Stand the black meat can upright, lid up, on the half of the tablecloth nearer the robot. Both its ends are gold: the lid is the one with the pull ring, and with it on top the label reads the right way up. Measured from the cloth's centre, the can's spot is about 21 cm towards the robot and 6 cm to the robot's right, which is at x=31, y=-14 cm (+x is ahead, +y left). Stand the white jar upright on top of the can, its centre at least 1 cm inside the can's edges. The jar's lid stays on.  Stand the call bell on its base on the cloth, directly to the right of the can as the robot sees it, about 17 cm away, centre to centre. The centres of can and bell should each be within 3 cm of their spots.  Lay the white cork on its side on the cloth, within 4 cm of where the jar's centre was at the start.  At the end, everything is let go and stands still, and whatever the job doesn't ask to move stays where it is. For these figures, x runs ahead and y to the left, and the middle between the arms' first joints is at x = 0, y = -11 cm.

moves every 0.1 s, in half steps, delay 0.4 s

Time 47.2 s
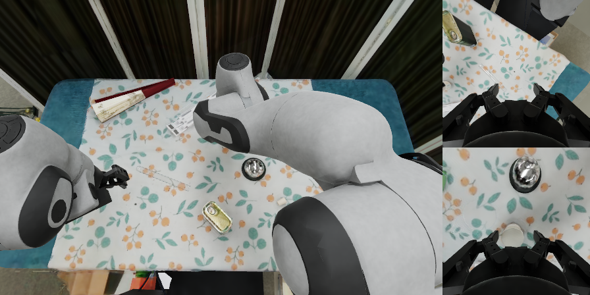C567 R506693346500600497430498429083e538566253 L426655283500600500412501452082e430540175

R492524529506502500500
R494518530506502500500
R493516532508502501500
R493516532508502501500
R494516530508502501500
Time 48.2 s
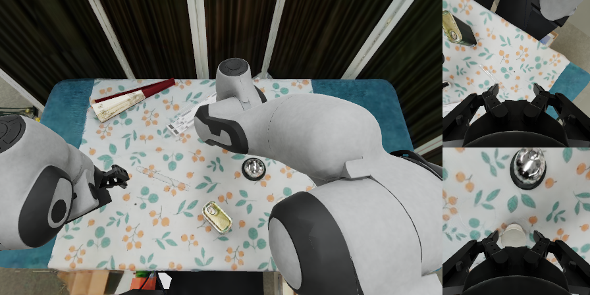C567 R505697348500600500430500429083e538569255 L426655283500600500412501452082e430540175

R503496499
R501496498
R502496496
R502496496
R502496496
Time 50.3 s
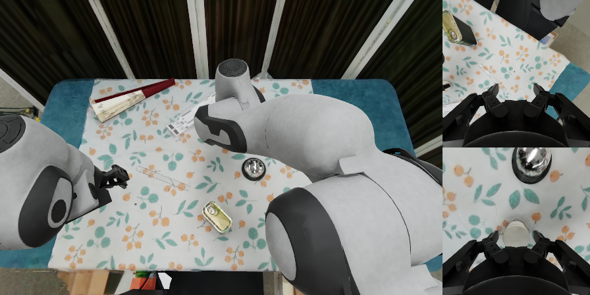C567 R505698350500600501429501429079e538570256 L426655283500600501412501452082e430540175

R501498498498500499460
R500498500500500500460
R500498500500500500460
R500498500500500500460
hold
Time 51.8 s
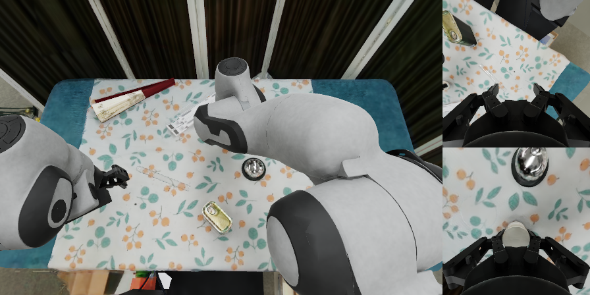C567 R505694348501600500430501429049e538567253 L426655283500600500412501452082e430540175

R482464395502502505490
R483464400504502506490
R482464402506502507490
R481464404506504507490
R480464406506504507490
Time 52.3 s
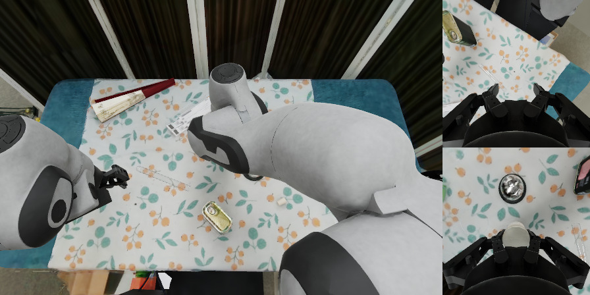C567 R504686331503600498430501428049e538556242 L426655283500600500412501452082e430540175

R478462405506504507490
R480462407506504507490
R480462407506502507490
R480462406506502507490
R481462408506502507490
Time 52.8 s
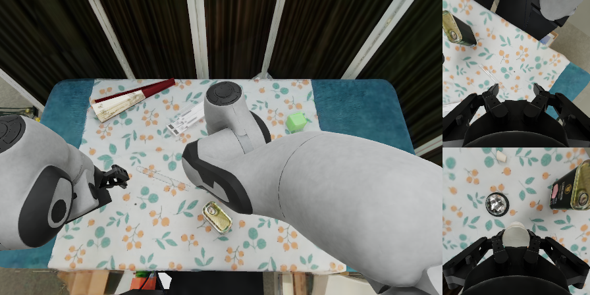C567 R502680313503600498430501428049e539547228 L426655283500600500412501452082e430540175

R481462408506504507490
R481462408506504507490
R481462408507504505490
R481462408507502505490
R484462413507502505490
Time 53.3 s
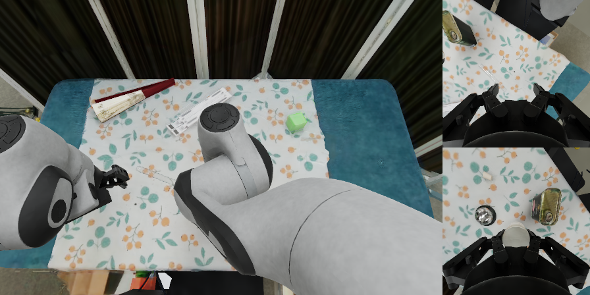C567 R499674296503600497431500428049e540541213 L426655283500600500412501452082e430540175

R486466423505502504490
R490468435
R492476456
R492494471
R490510481
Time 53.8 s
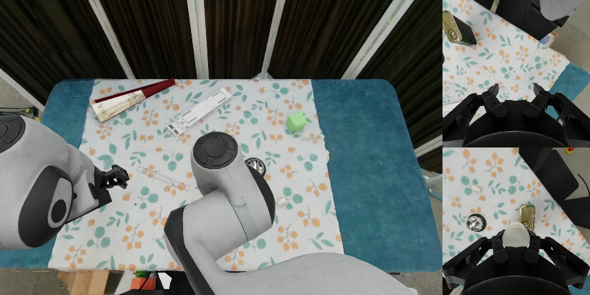C567 R497669280501600499431500428049e542538197 L426655283500600500412501452082e430540175

R489520485
R487518490
R484518498502504505490
R481518505504502506490
R479520509504502506490
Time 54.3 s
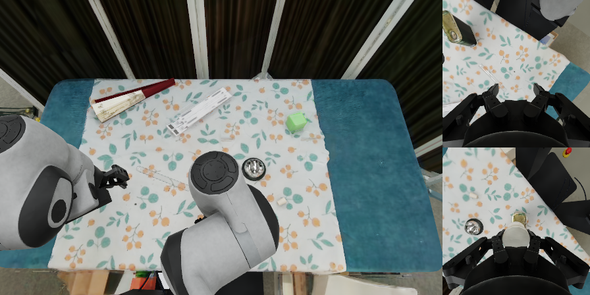C567 R498668273502600499431501428049e544537189 L426655283500600500412501452082e430540175

R478524511504502506490
R478526511504502506490
R480522511504502506490
R480518511502502505490
R479512513502502505490
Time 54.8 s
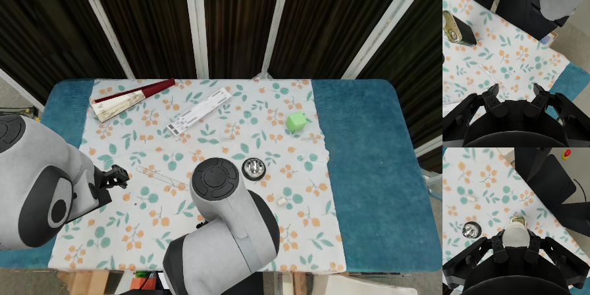C567 R498670271503600499430501428049e543537189 L426655283500600500412501452082e430540175

R479510513504502506490
R479508515504502506490
R479508515504502506490
R483508510
R488506508
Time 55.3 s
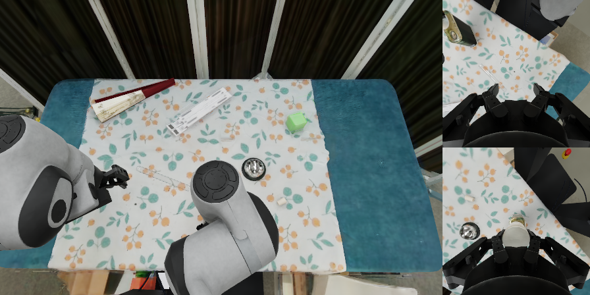C567 R498671271502600498430501428049e543537191 L426655283500600500412501452082e430540175

R493504506
R498500506
R500496506
R500496504
R499496502
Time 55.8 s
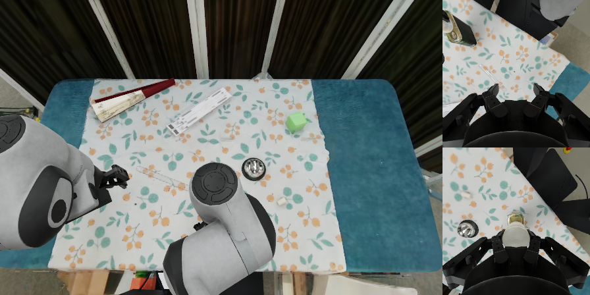C567 R496673272500600500430500429049e542538193 L426655283500600500412501452082e430540175

hold
hold
hold
hold
hold
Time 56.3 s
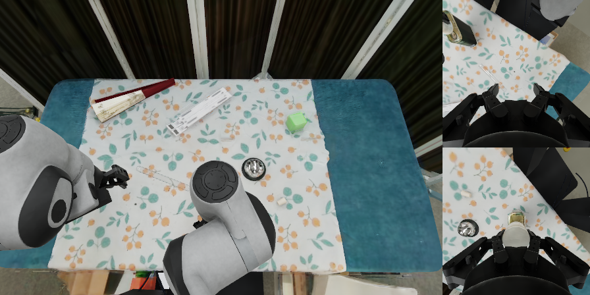C567 R495673273500600501429500429049e542538193 L426655283500600500412501452082e430540175

R503504499
R503508499
R503512499
R503516499
R502514501
R501510503
R500506504503500499534
R500502506503500499534
R500502506503500499534
R500502506503500499526
R500502504503500499518
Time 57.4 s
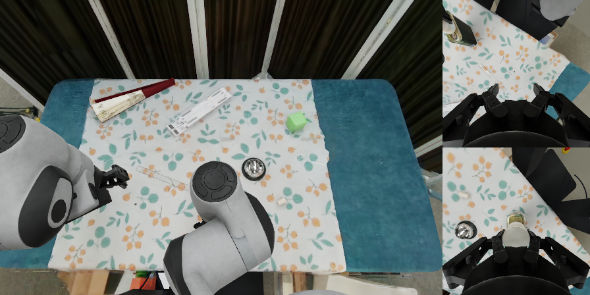C567 R496675272500600499429499429049e541538195 L426655283500600500412501452082e430540175

R501502503503500499510
hold
hold
hold
hold
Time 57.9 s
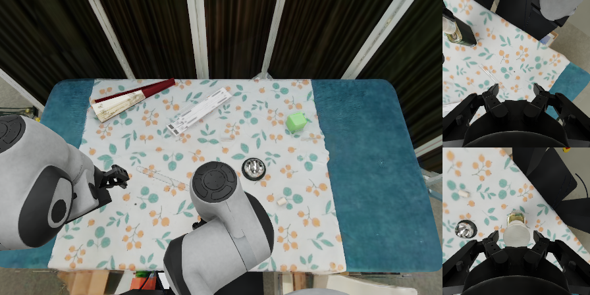C567 R495675273500600500429500429083e541538195 L426655283500600500412501452082e430540175

hold
hold
hold
hold
R501466498
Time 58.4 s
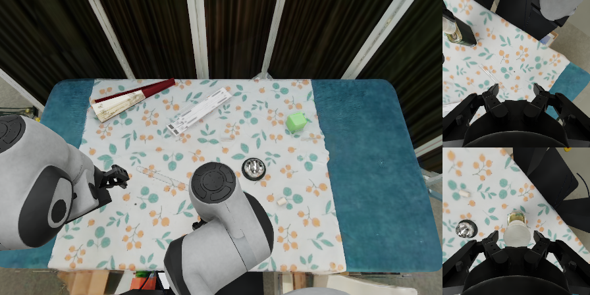C567 R495675273500600500429501429083e542538193 L426655283500600500412501452082e430540175

R503430499
R509394499
R518366499
R530384500497488501500
R542414498497474503500
R555460497494458504492
R564496498492448503492
R574524500491444501491
R582538501493440501500
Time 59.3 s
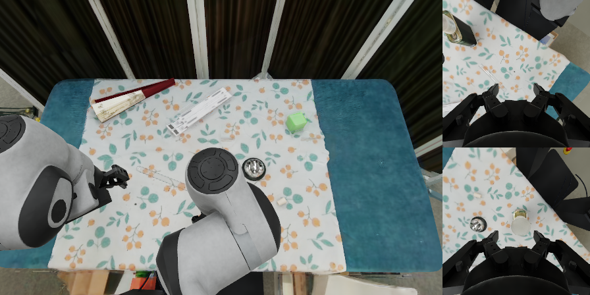C567 R498659276502600503431504427083e545538185 L426655283500600500412501452082e430540175

R583548508496440500493
R583552514497438503500
R582556516497438501493
R579556517497438503500
R579556519499438502492
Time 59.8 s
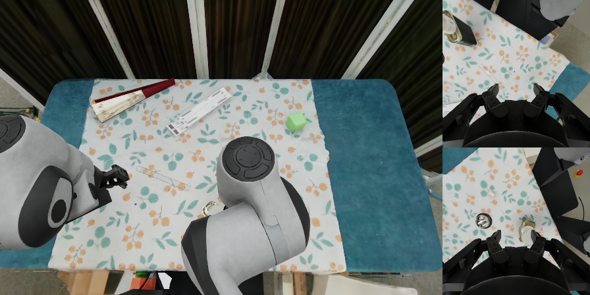C567 R511661278501600501456501410069e548538183 L426655283500600500412501452082e430540175

R579556519499438502500
R580556520499440502493
R579556519497440501500
R557540515497456501500
R553538513497458501500
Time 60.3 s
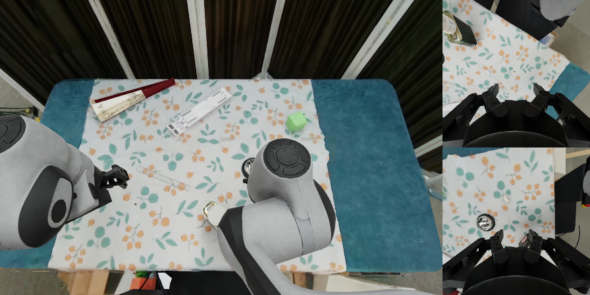C567 R526671282501600501490501400058e549537191 L426655283500600500412501452082e430540175

R544532514499462502500
R543530516499462502500
R538524513499470502500
R536522513499474502492
R530518512499476502492
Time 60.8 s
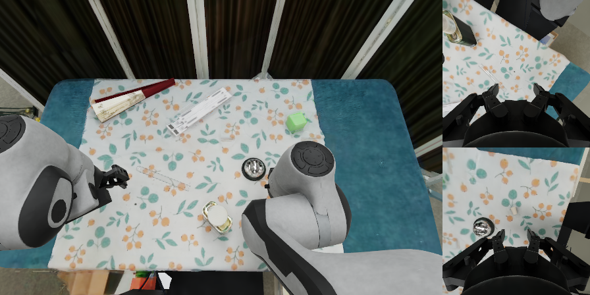C567 R537679284501600501517500402054e549538199 L426655283500600500412501452082e430540175

R527514513499478502495
R523512512497480501500
R523510514499482502500
R523510514499482502500
R523512514499484502500
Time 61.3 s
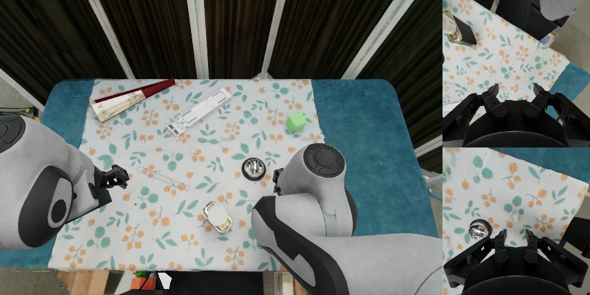C567 R543683285500600501531501405045e550538204 L426655283500600500412501452082e430540175

R519510512499486502500
R513506512499490502500
R507504509499492502500
R505500509499494502500
R505500509
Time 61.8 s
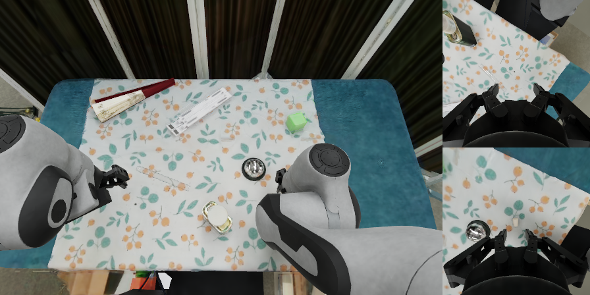C567 R546684286500600500538500408045e550539206 L426655283500600500412501452082e430540175

R505500509
R504500506
R500500504
hold
R496500498
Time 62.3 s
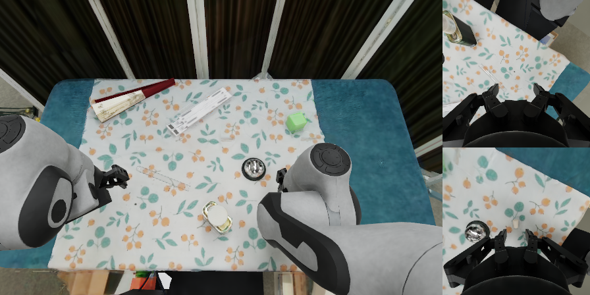C567 R547685287501600501540500409045e550539207 L426655283500600500412501452082e430540175

R494500498
R495500496
R497500497
hold
hold
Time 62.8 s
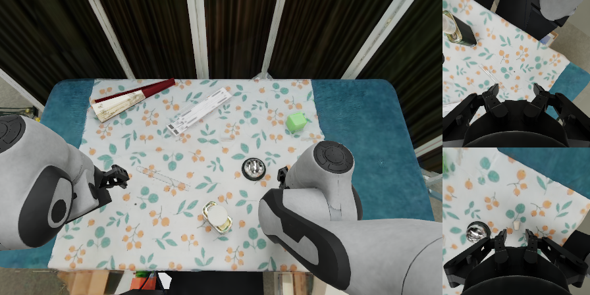C567 R548685288500600501541501409045e550539208 L426655283500600500412501452082e430540175

hold
R502524496
R503544497498498499500
R503554499
R506558502503496499500
R504554506
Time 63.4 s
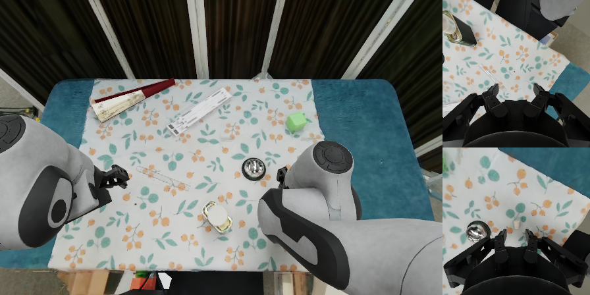C567 R547685288500600500541500409045e549539210 L426655283500600500412501452082e430540175

R503546508503496499500
R503538510
R500528511
R497524512
R495522511
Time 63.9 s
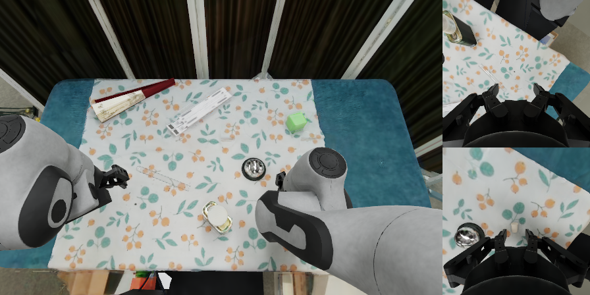C567 R548694286500600499542499409045e548541217 L426655283500600500412501452082e430540175

R495522511
R495524511
R498520510
R498514510
R498508510
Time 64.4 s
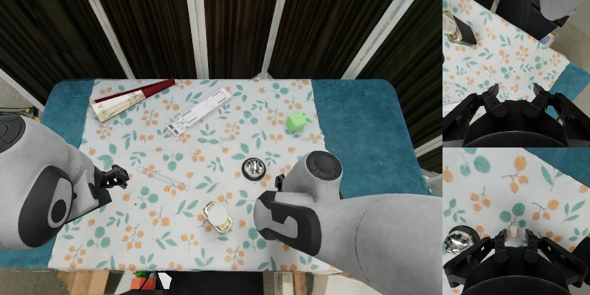C567 R549698286500600498543498410045e547543222 L426655283500600500412501452082e430540175

R498504510
R498502510
R498502510
R500502506
R500502504
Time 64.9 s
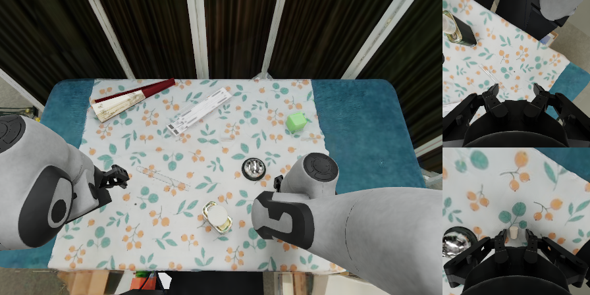C567 R548701286500600498543498410045e546544225 L426655283500600500412501452082e430540175

hold
hold
hold
hold
R500500500500498500460
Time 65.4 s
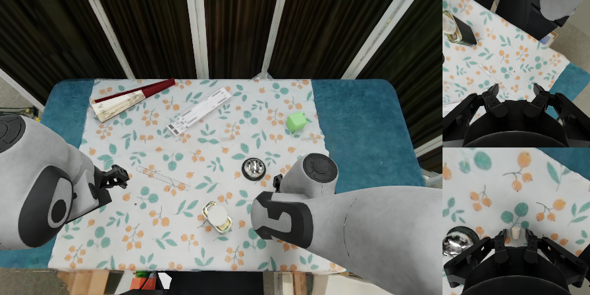C567 R548701287500600500543500410045e546545225 L426655283500600500412501452082e430540175

R500500500500498500460
R500500500500500500460
R500500500500500500467
R500500500500500500476
R501500498500500500482
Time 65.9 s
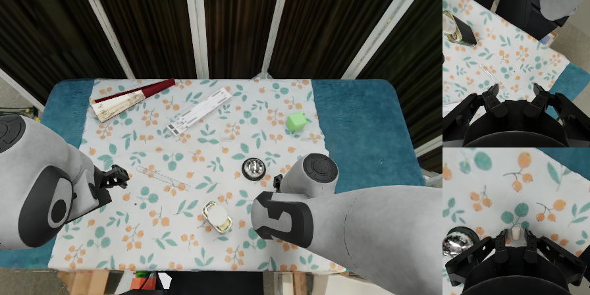C567 R548701287500600500544500410033e546545226 L426655283500600500412501452082e430540175

R501500498500500500482
R501500498500500500482
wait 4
R503478519
R505454536
R508454566
R511460584
R513470594
R512484570
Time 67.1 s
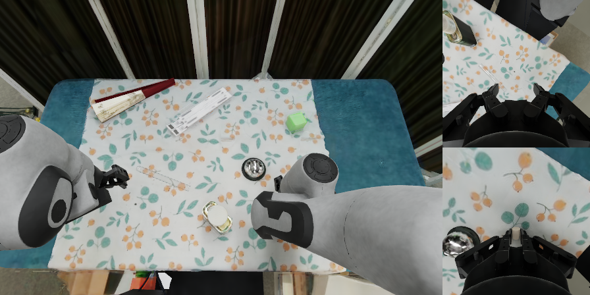C567 R548700289500600501544501410018e546545226 L426655283500600501412501452082e430540175

R514496573494498500490
R513504574492498499490
R512504587492500499490
R507502572494500500490
R498502579494500500490
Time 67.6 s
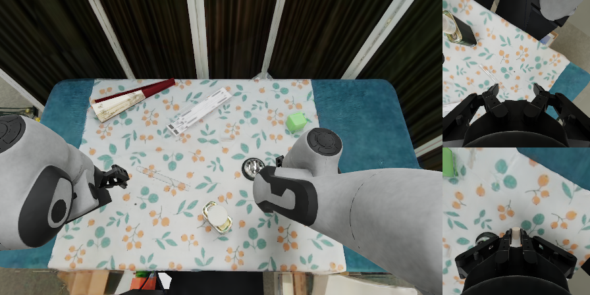C567 R549694304499600503543503410018e546546228 L426655283500600501412501452082e430540175

R488502582494500500490
R483500590493500501490
R485498574493500501490
R472498573494502500490
R460498572494502500490
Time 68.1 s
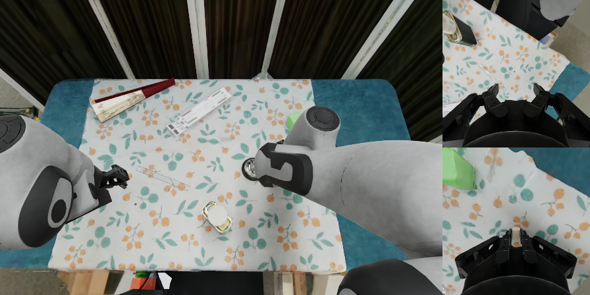C567 R551695318500600503544503410018e546550236 L426655283500600501412501452082e430540175

R445496577494502500490
R452496560494504500490
R439496553494506500490
R430496545493506497490
R417494544493506497490
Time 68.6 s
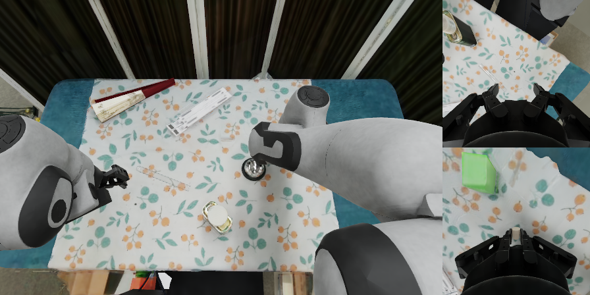C567 R546694332499600503546503411018e544555242 L426655283500600501412501452082e430540175

R432494535494506498490
R427494531495506496490
R427494526495506496490
R418492525493506495490
R433490520493506495490
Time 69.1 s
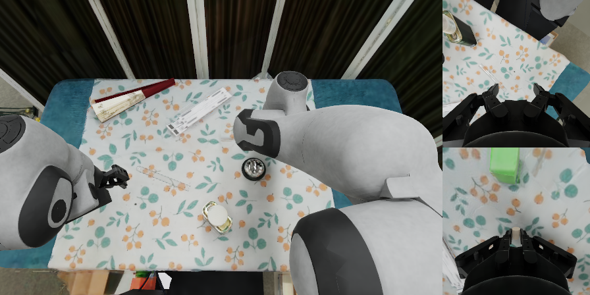C567 R533695340498600502546503411018e540560247 L426655283500600500412501452082e430540175

R429490521493506495490
R429490521496506494490
R428490522496506494490
R435490521496506494490
R449502518495506491490
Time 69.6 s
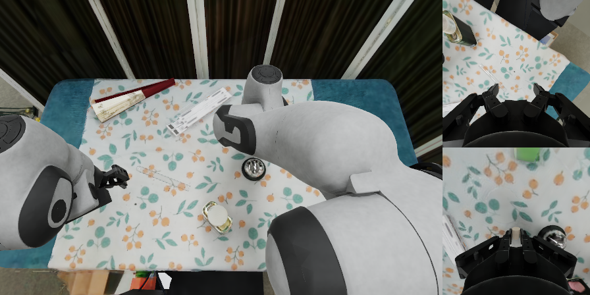C567 R519695344497600502546503411018e535563249 L426655283500600500412501452082e430540175

R463510515495504491490
R478516512495504491490
R485514511497504492490
R494512508497506492490
R497508507497506492490
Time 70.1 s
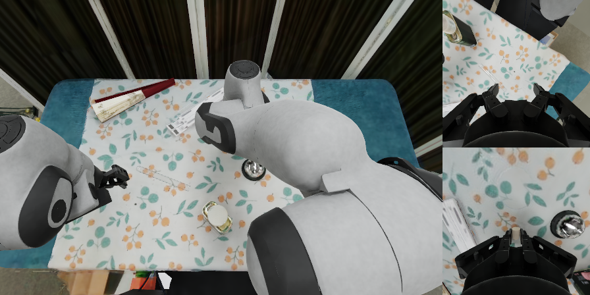C567 R507695347496600502545503411018e531566251 L426655283500600501412500452082e430540175

R500508506499504493490
R500502506499504493490
R500504506499504493490
R499506508500504494490
R499502508500504494490
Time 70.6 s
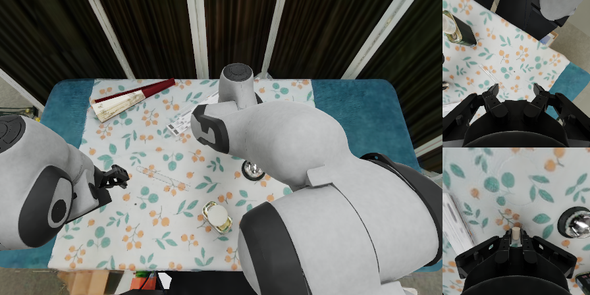C567 R505700347497600500545502411018e530569253 L426655283500600501412501452082e430540175

R499500508500504494490
R499500508500504494490
R499500508500504494490
R499500508500504494490
R499500508500504494490
R499500508500504494490
R499500508500502494490
R500500506
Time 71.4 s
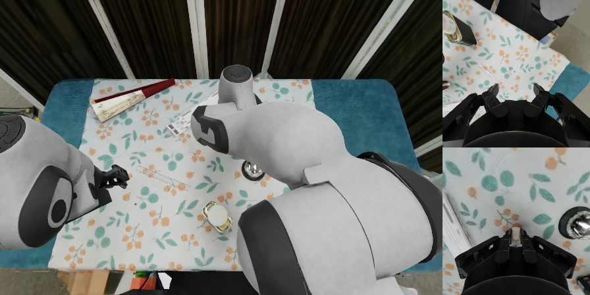C567 R505701347497600500545501411018e529570254 L426655283500600500412500452082e430540175

R501500507
R502500505
R502500505
R503500503
R503500503
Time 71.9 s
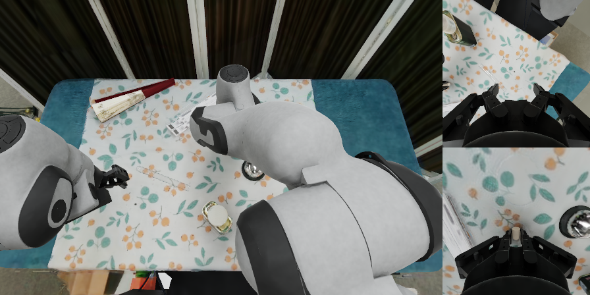C567 R505701348499600500544501410018e529570254 L426655283500600501412500452082e430540175

hold
R503500503500500500527
R504500502500500500527
R504500502500500500527
R503498499500500500518
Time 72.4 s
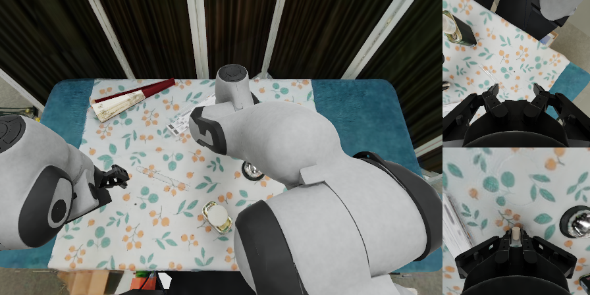C567 R505701348500600500544500410018e529571254 L426655283500600500412500452082e430540175

R502494496500500500510
R502492496
R502492496
R500492496
R500492496
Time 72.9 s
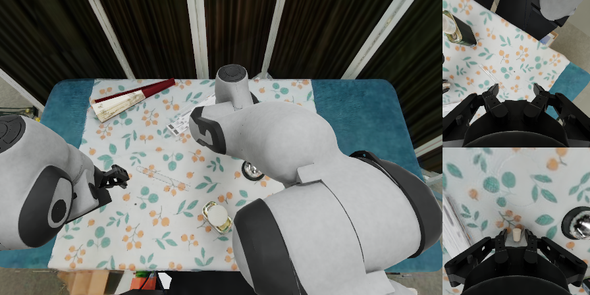C567 R505702349500600500544500410045e528572255 L426655283500600500412500452082e430540175

R500494494
R500494494
R500494494
R500496494
R501464492
R504430491
R522408462498500499509
R541398431498500499509
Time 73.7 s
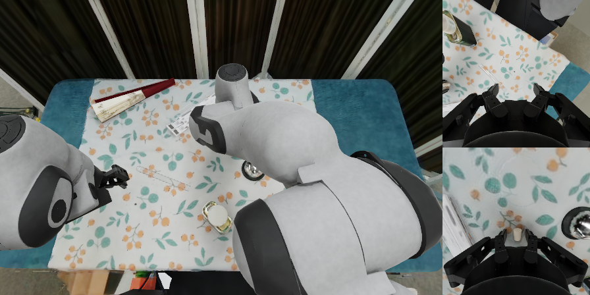C567 R505701349500600501544501410045e529570254 L426655283500600500412500452082e430540175

R558422407498500499517
R564448392496500500512
R565472388496500500508
R547488416
R546490424502496501512
